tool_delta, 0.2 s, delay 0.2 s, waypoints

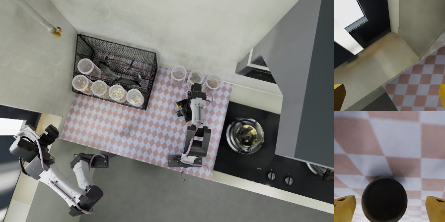R 72 1093 132, -33 93 -18, 43 -2 -90, 71. L -636 910 4, -50 71 50, 76 7 65, 94. Camera 1113, -2 99 13, 100 2 0

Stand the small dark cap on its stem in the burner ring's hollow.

R497503518499499500501 L500500500499500501500
